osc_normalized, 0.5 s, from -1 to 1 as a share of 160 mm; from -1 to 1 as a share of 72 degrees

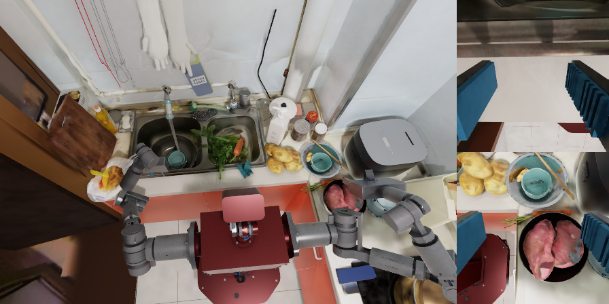R 185 -462 519, 57 1 -82, 0 -100 -1, 74. L 400 383 246, 5 3 -100, -1 -100 -3, 54. Camera -123 44 1408, 47 -3 -88, -8 -100 -1

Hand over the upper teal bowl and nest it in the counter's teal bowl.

[0.000, 0.000, 0.000, 0.000, 0.000, 0.000, -1.00, 0.712, -0.020, -0.219, 0.101, -0.184, -0.018, 0.23]
